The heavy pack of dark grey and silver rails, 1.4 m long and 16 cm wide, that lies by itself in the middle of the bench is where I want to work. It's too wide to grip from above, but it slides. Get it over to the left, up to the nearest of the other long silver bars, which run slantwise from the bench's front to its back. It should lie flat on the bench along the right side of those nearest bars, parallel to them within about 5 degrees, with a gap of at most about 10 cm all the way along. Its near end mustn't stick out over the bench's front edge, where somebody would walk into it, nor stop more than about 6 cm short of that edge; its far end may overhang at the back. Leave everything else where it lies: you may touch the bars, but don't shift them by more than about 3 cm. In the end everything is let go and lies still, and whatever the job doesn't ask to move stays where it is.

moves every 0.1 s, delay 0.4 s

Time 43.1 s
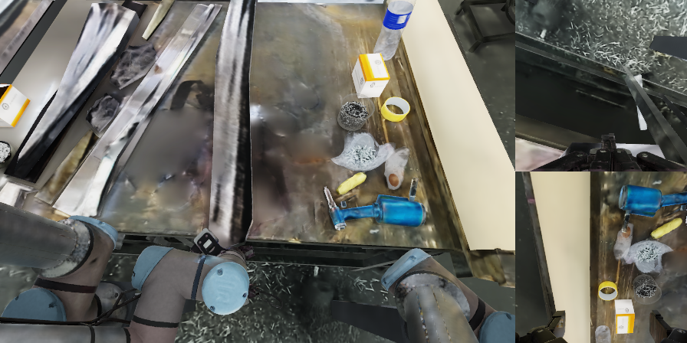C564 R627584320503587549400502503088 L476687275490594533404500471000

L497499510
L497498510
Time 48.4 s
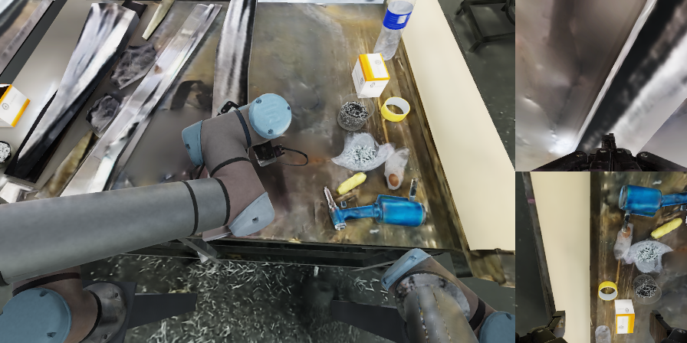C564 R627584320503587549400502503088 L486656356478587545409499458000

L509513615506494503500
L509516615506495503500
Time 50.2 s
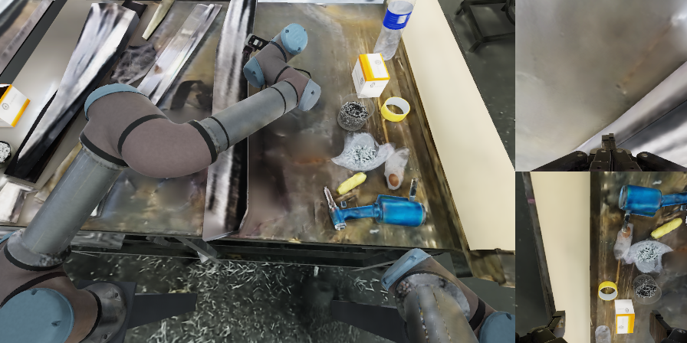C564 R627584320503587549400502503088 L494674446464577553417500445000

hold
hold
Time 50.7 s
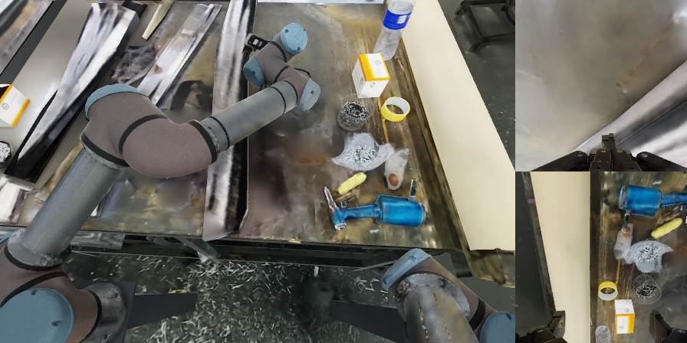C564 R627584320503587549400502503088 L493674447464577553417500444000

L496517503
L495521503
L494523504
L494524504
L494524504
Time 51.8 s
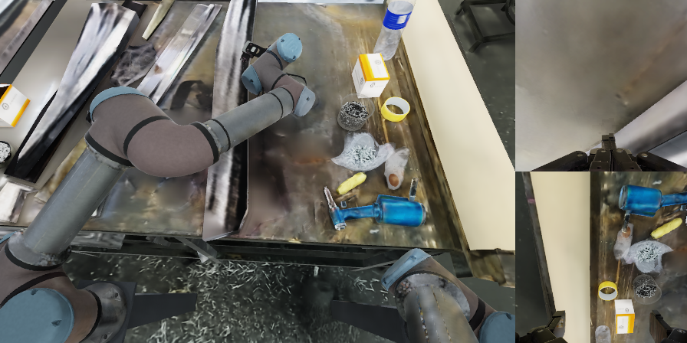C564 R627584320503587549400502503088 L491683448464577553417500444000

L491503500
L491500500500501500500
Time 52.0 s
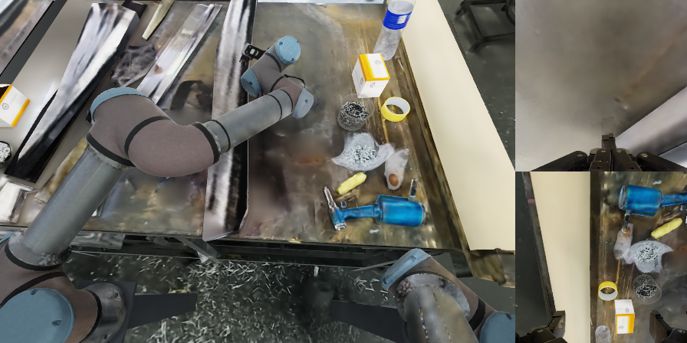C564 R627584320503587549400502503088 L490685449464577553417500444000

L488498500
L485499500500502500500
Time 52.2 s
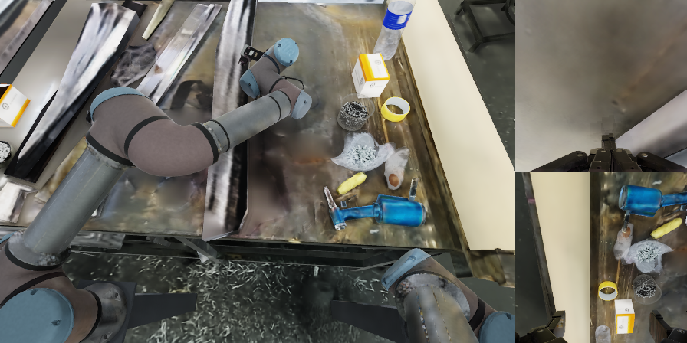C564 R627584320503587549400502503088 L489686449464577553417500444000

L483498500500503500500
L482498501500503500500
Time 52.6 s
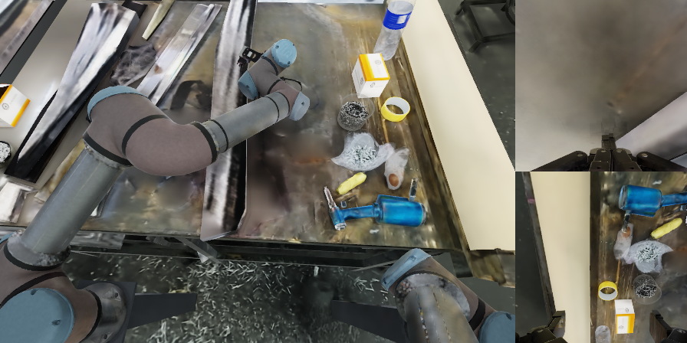C564 R627584320503587549400502503088 L487687448465577554416500445000

L482498501500503500500
L481497501500503500500
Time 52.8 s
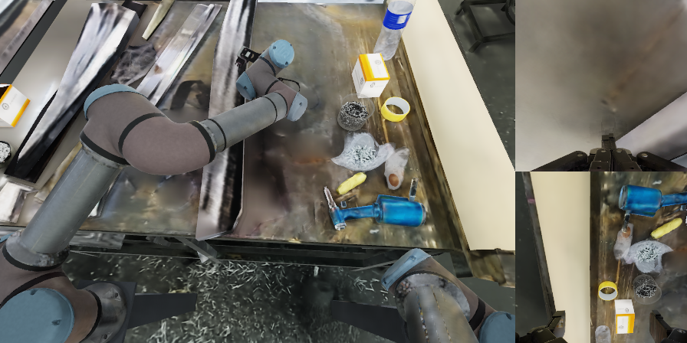C564 R627584320503587549400502503088 L486687448465577554416500446000

L481497501500503500500
L481497501500503500500
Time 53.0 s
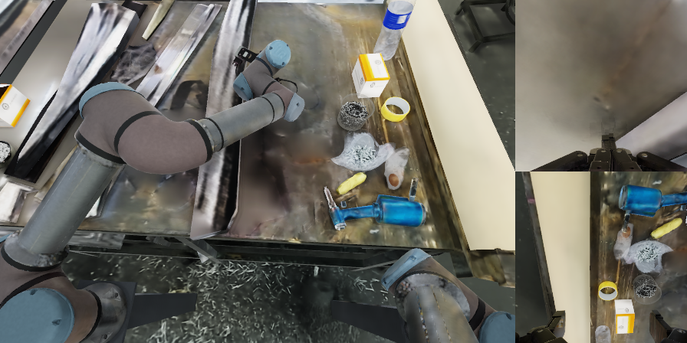C564 R627584320503587549400502503088 L484687448466577555415500448000

L500500500500500500500
hold
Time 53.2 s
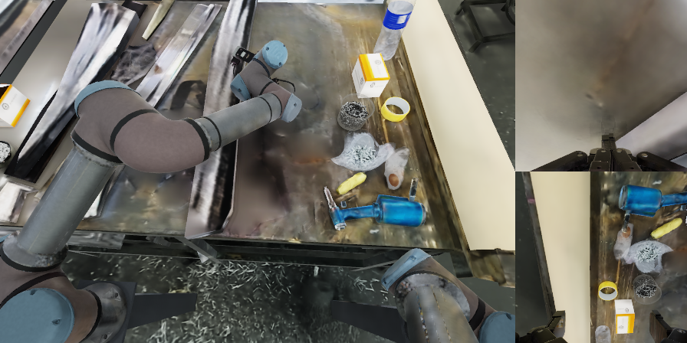C564 R627584320503587549400502503088 L482687448467577555414500449000

hold
hold
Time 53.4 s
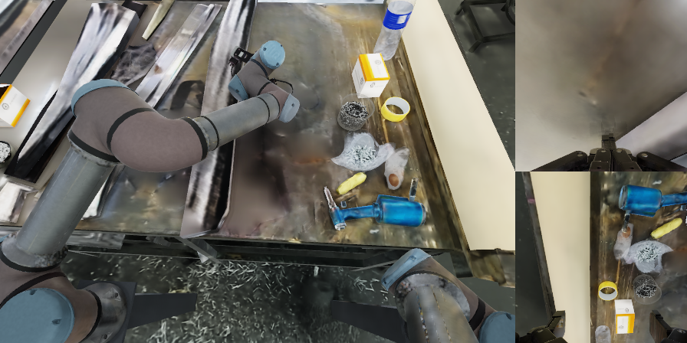C564 R627584320503587549400502503088 L481687448467577555414499449000

hold
hold
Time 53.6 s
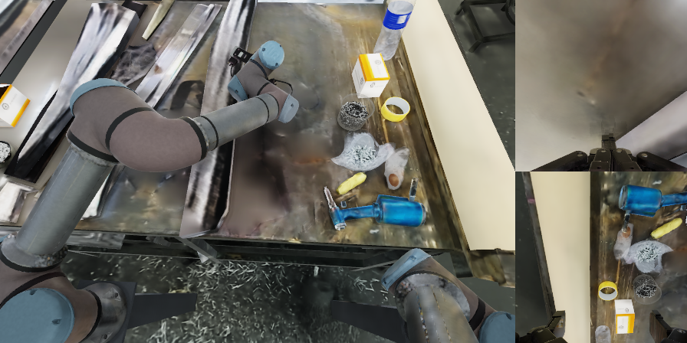C564 R627584320503587549400502503088 L481687448468577555413500450000

hold
hold
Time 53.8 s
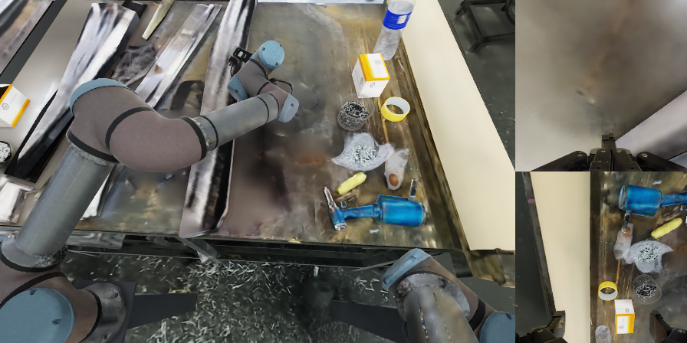C564 R627584320503587549400502503088 L481687448467577555414499449000

hold
hold
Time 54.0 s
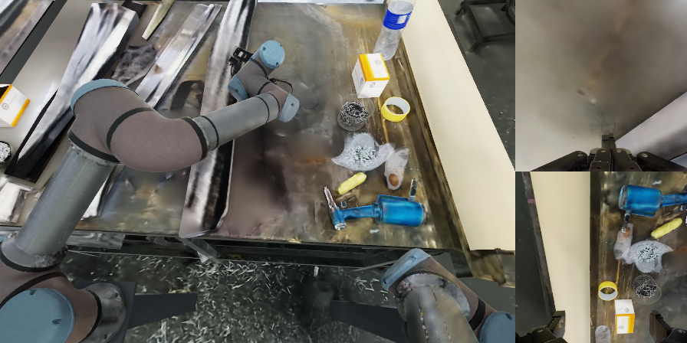C564 R627584320503587549400502503088 L481687449467577555414499449000

hold
L499497498
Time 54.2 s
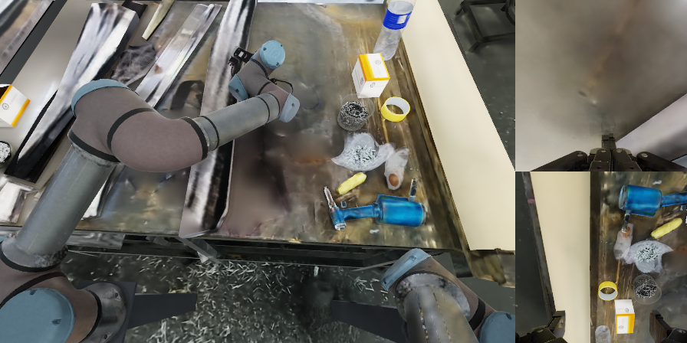C564 R627584320503587549400502503088 L481687448467577555414499449000

L499494496
L498493495
L497491495
L496492496
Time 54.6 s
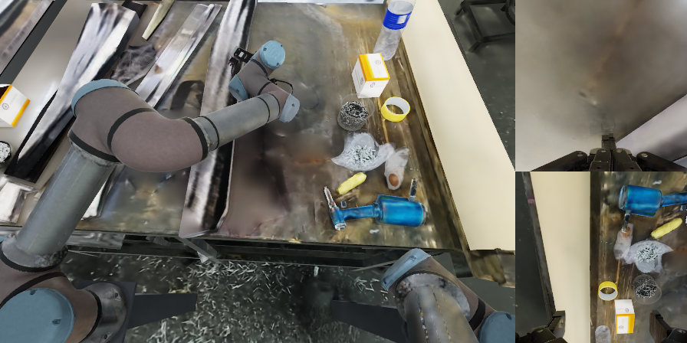C564 R627584320503587549400502503088 L481687448467577555414499449000

L494494498
L491495500
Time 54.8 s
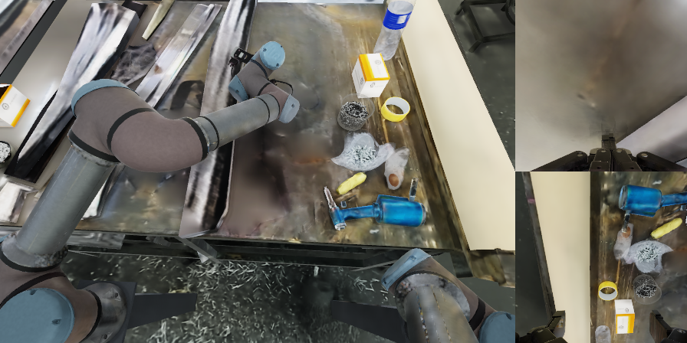C564 R627584320503587549400502503088 L481687448467577555414499449000

L489495501501501500500
L486495502
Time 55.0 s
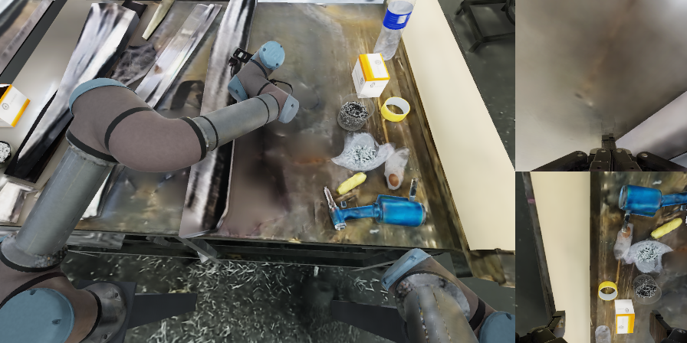C564 R627584320503587549400502503088 L481687447467577555414499449000

L484496502501502500500
L483496502
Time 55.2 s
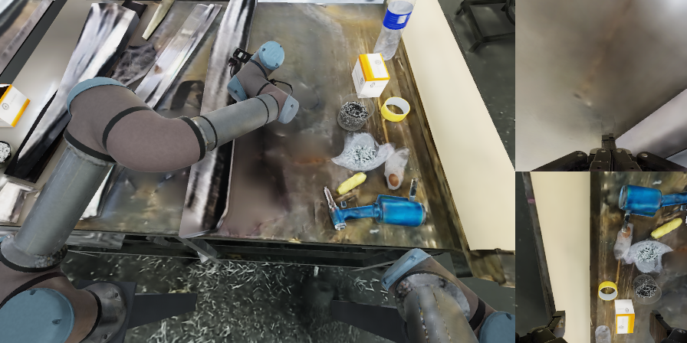C564 R627584320503587549400502503088 L481686447467577555414499449000

L483496502500502500500
L483496503500502500500
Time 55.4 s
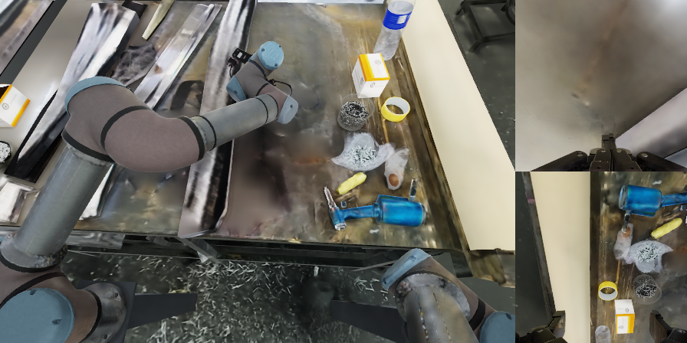C564 R627584320503587549400502503088 L480686446468577555413499450000

L483496503500503500500
L483496503
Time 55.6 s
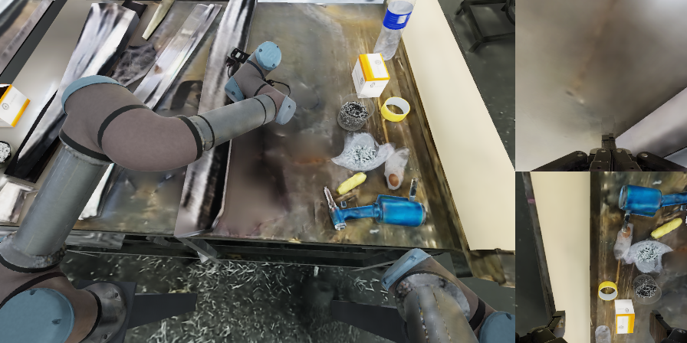C564 R627584320503587549400502503088 L479686446468577556413500451000

L482496503
L482496503501502500500
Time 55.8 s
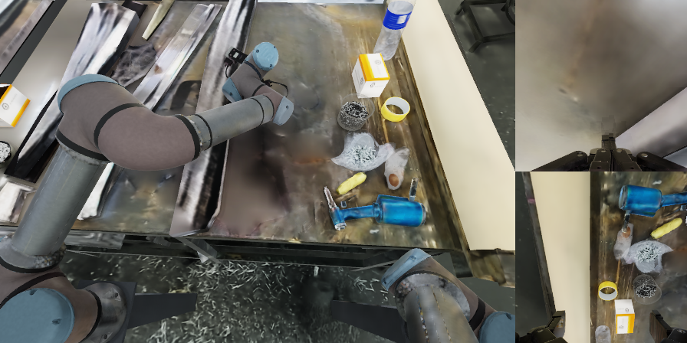C564 R627584320503587549400502503088 L477686446469577556412500452000

L482496503501502500500
L482496503500503500500
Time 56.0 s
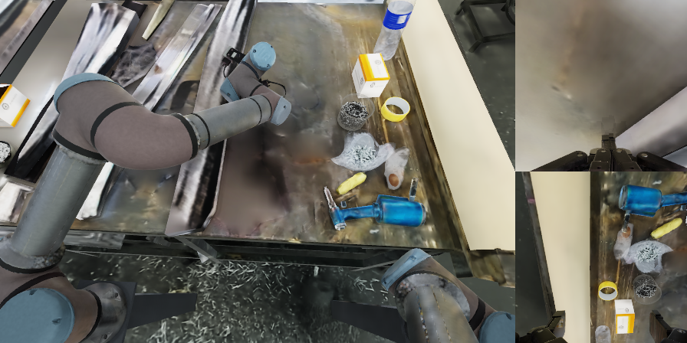C564 R627584320503587549400502503088 L476686447469577556412500453000

L482496503
L483496503500503500500
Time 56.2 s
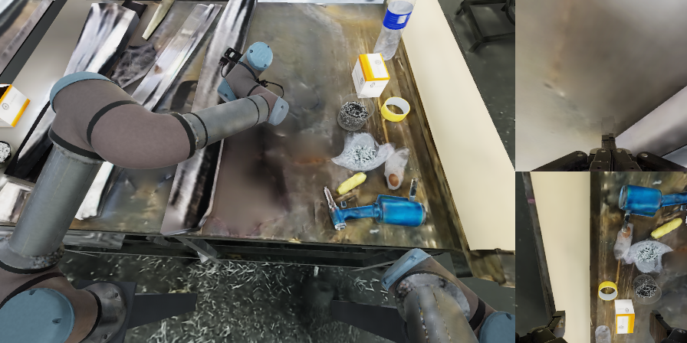C564 R627584320503587549400502503088 L473686447470577557411500454000

L483496504
L483496504501502500500
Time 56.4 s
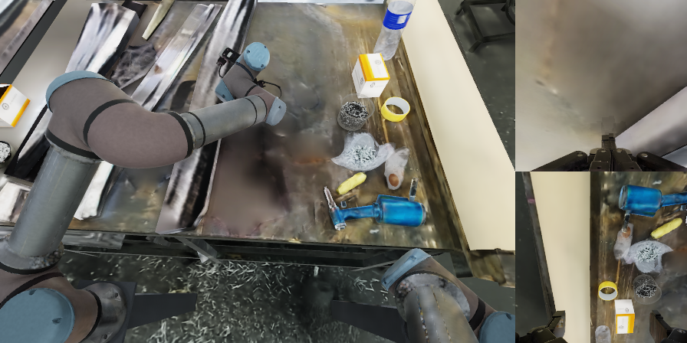C564 R627584320503587549400502503088 L472686447471577557411500455000

L482496504501502500500
L482496504501502500500
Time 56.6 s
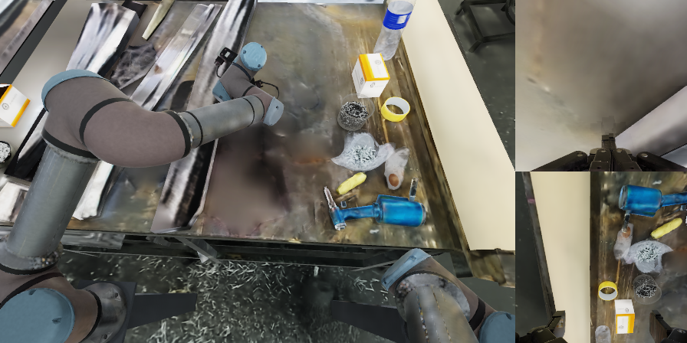C564 R627584320503587549400502503088 L470685447472577557410500456000

L482496504500502500500
L482496504500503500500
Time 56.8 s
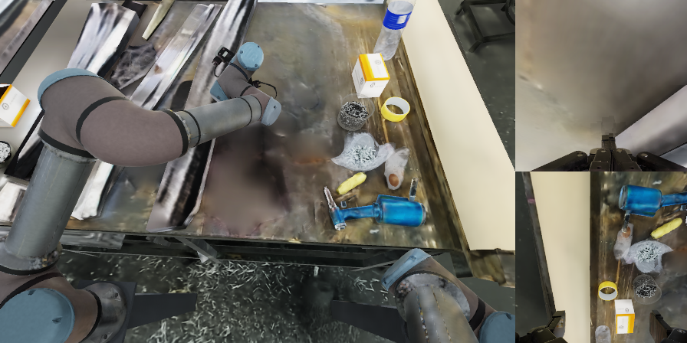C564 R627584320503587549400502503088 L469685447472577558410500457000

L483496504
L483496504500503500500
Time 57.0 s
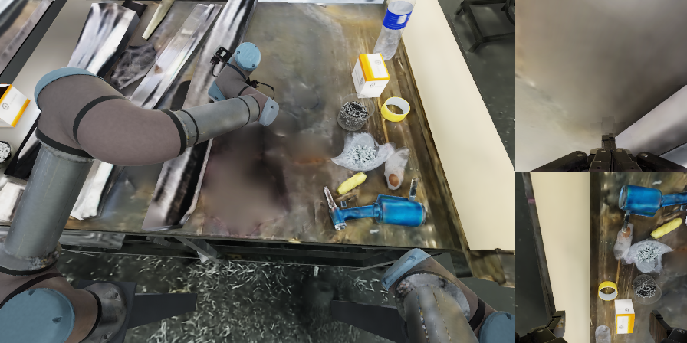C564 R627584320503587549400502503088 L467685447473577558409500458000

L483496504
L486496503
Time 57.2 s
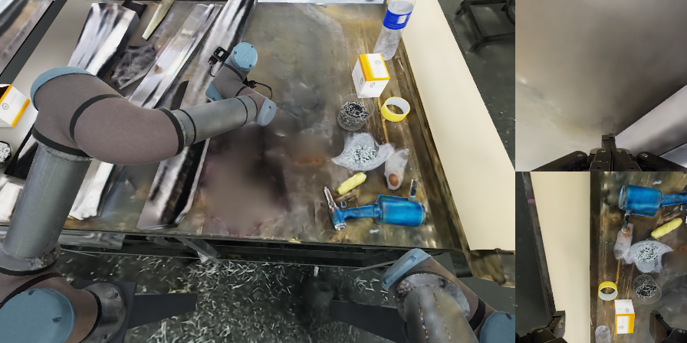C564 R627584320503587549400502503088 L466685448474577559409500459000

L486496503501501500500
L487496503501501500500
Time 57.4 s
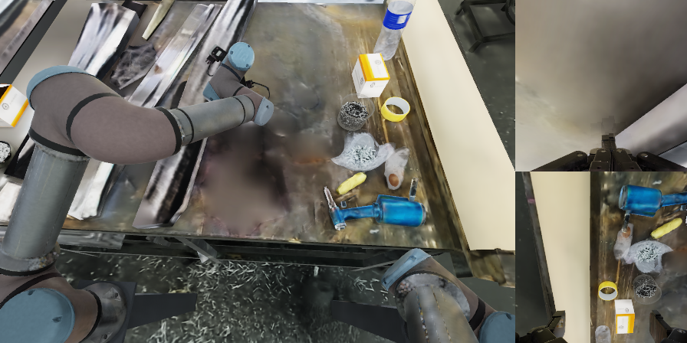C564 R627584320503587549400502503088 L464685448474577559408500461000

L488496503
L487496503500501500500
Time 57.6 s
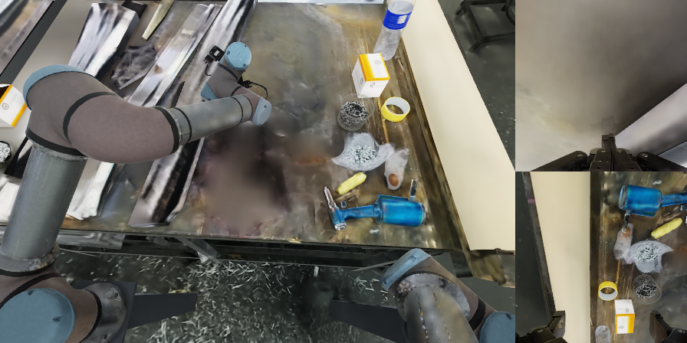C564 R627584320503587549400502503088 L462685448475577559408500462000

L488496504
L488496503500501501500
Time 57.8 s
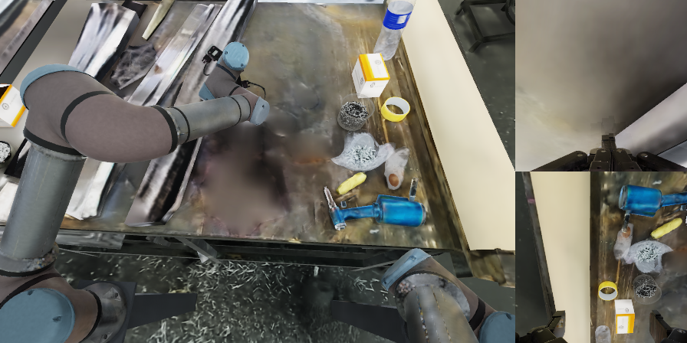C564 R627584320503587549400502503088 L461685448476577559407500462000

L489496503
L490496503501501500500
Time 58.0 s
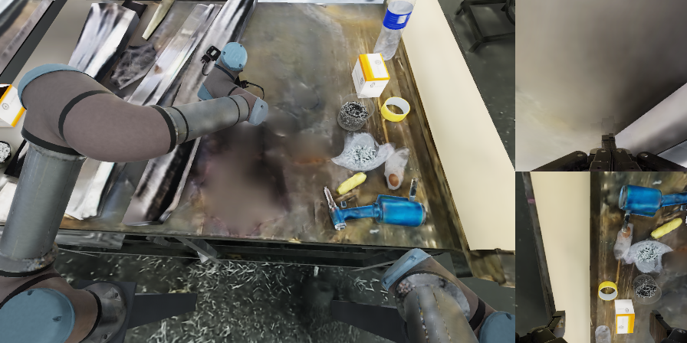C564 R627584320503587549400502503088 L460685448476577560407500463000

L490496503
L491497503
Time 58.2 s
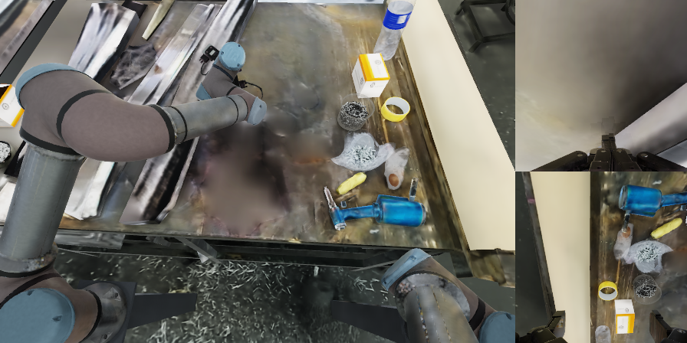C564 R627584320503587549400502503088 L459685448476577560407500464000

L491497503500501500500
L491497503
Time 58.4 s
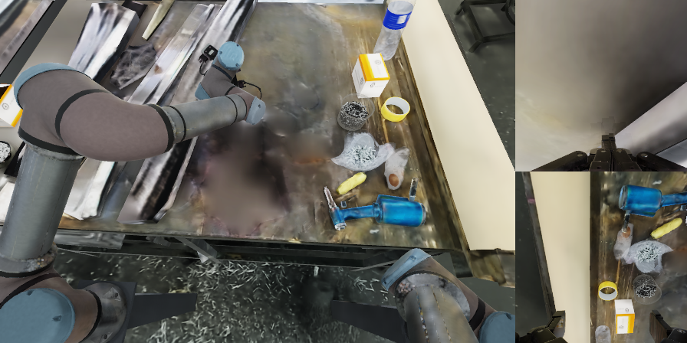C564 R627584320503587549400502503088 L458685449477577560407499464000

L492497503
L492497503
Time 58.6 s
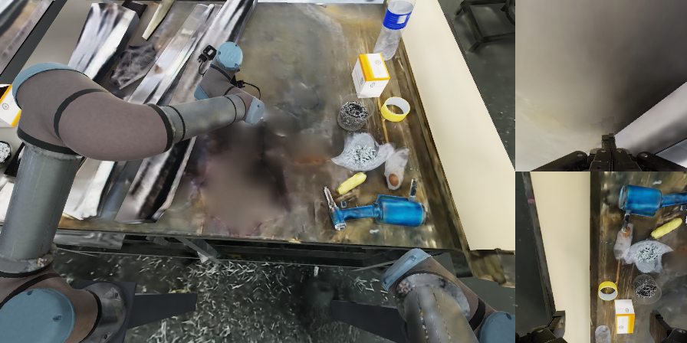C564 R627584320503587549400502503088 L458685449477577560406499465000

L492496503
L492496503
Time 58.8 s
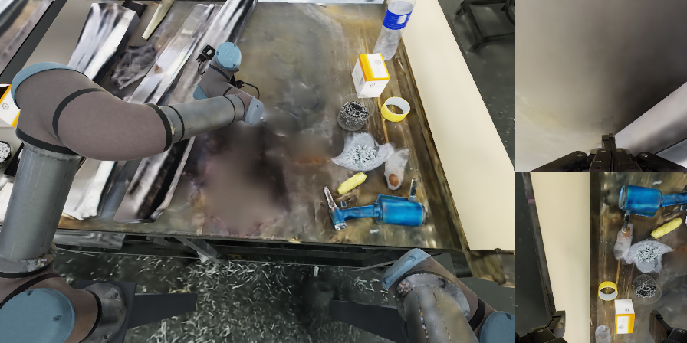C564 R627584320503587549400502503088 L457685449477577560406500465000

L492496503501500500500
L492496503
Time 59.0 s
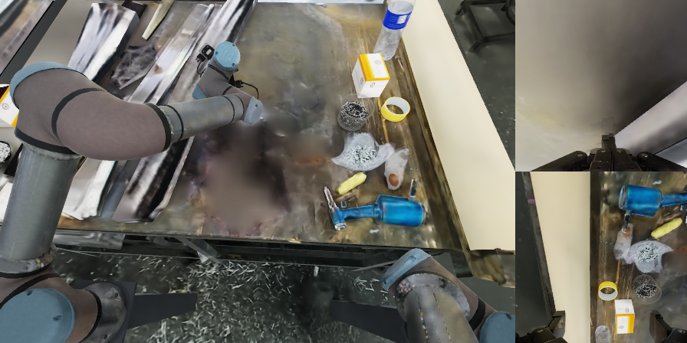C564 R627584320503587549400502503088 L456685449478577560406499466000

L493496502
L493497502
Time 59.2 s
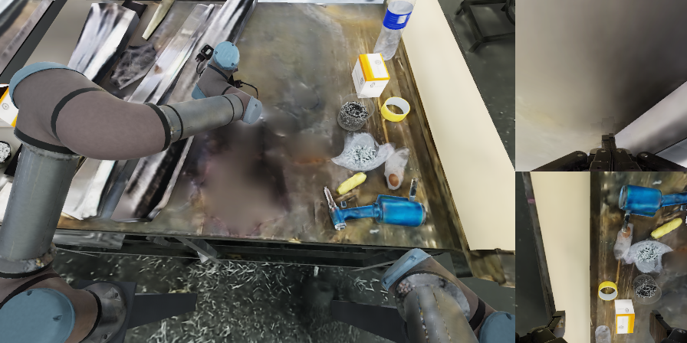C564 R627584320503587549400502503088 L456685449478577560406499466000

L493497502500501500500
L492497502
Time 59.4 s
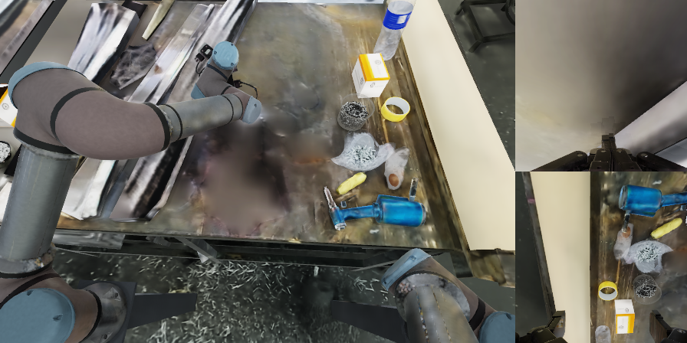C564 R627584320503587549400502503088 L456685449478577560406499466000

L493497502
L494497502
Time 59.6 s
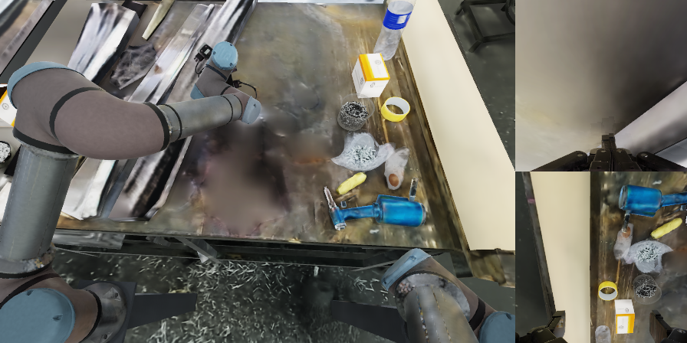C564 R627584320503587549400502503088 L455685449478577560406499466000

L495497502
L495497502
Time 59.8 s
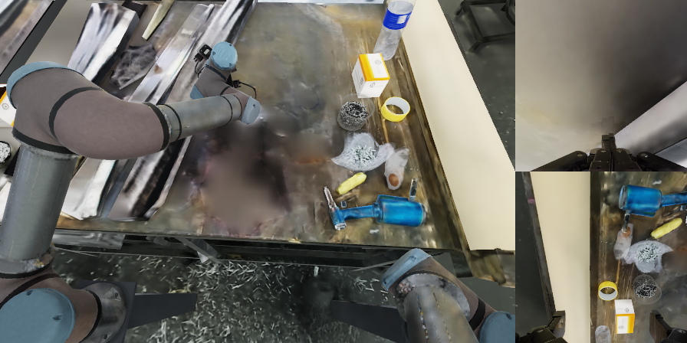C564 R627584320503587549400502503088 L455685449478577560406499467000

L496497502
L496497502
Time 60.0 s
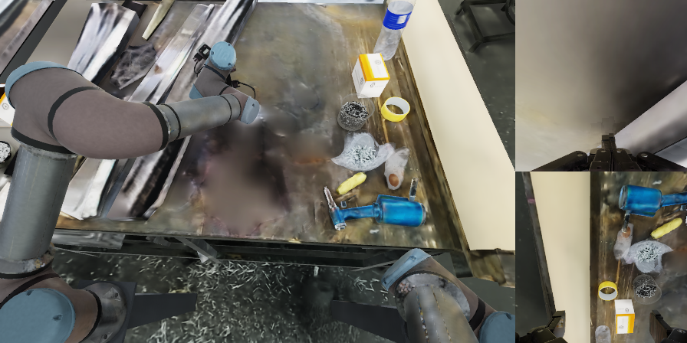C564 R627584320503587549400502503088 L454685449479577560405499468000

L496497502
L496497502
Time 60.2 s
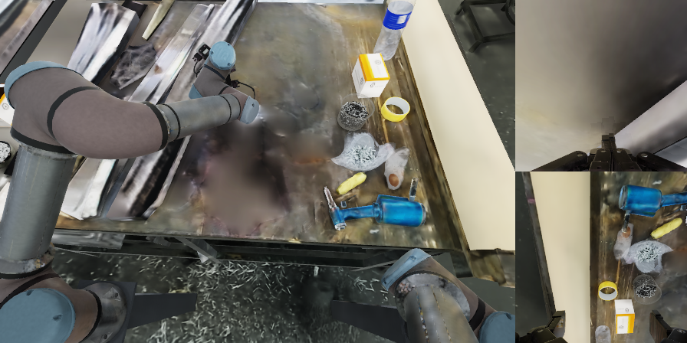C564 R627584320503587549400502503088 L454685449479577560405499468000

L496497502
L496497502
L496497502
L496497502
L496497502
L501491499
L507484497500501500500
L510467489498504500540
L514452482497506499540
L509434469496510499540
L502420458495512499540
L492414446494513499540
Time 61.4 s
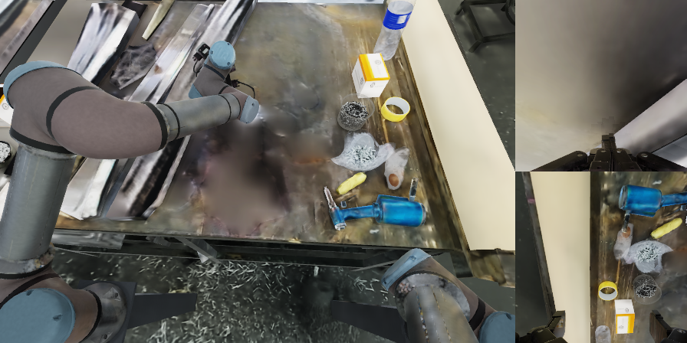C564 R627584320503587549400502503088 L454684449479577560405499468000

L483412436493514499540
L474418427493514499540
